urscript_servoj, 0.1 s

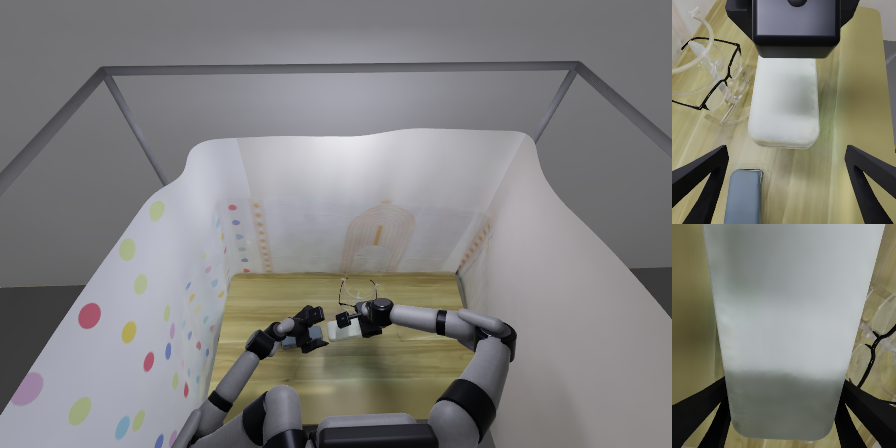R joints -64 38 -80 -112 3 53 -56, 381 -53 190, -2 5 -100, 98 19 -1, 68. L joints 17 63 8 -148 22 34 -58, 356 97 227, 14 -76 -64, -98 -19 2, 89. Camera -49 69 1277, 64 -2 -77, -3 -100 1
servoj([-1.1152, 0.6612, -1.4004, -1.9519, 0.0452, 0.9182, -0.9699]) # right
rq_move(64) # right
servoj([0.2922, 1.1043, 0.1460, -2.5881, 0.3840, 0.5998, -1.0157]) # left
rq_move(3) # left

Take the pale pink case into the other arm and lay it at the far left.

servoj([-1.1214, 0.6655, -1.3989, -1.9513, 0.0476, 0.9249, -0.9748]) # right
rq_move(179) # right
servoj([0.2904, 1.1077, 0.1453, -2.5906, 0.3821, 0.5999, -1.0108]) # left
rq_move(1) # left
